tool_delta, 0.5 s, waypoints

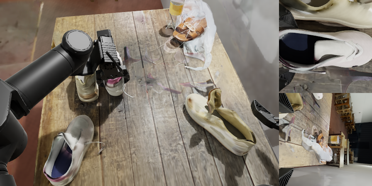R 389 513 272, -36 31 88, 93 1 38, 108. L -104 664 394, -3 98 17, 98 -1 22, 79. Camera 714, 0 89 46, 100 0 0

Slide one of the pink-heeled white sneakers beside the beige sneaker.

L503498502500500500485
